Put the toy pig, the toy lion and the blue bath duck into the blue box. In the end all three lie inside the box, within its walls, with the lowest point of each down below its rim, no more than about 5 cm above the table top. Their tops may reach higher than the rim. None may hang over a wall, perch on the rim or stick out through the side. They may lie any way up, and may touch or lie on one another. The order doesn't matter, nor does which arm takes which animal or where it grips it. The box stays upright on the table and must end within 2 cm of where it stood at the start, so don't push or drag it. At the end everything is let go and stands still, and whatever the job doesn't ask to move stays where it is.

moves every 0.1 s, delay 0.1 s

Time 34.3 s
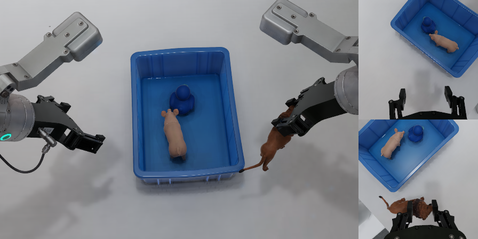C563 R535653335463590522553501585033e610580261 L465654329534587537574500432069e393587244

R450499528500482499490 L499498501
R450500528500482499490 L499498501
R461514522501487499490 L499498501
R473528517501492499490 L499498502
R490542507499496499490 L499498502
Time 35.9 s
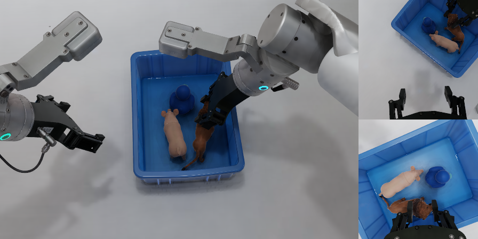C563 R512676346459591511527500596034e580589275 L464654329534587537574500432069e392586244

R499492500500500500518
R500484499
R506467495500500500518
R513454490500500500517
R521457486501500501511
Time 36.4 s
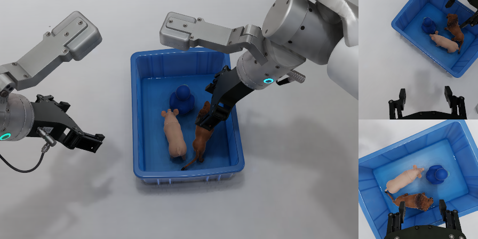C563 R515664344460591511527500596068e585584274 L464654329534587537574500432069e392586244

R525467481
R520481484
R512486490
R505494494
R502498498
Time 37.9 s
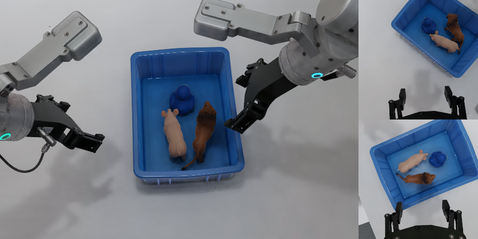C563 R524654338459591511527500596069e598577269 L464654329534587537574500432069e392586244

hold
hold
hold
hold
hold
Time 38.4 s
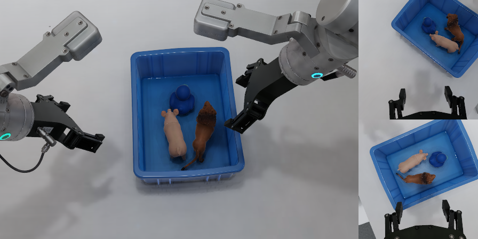C563 R524654338459591511527500596069e598577269 L464654329534587537574500432069e392586244

done
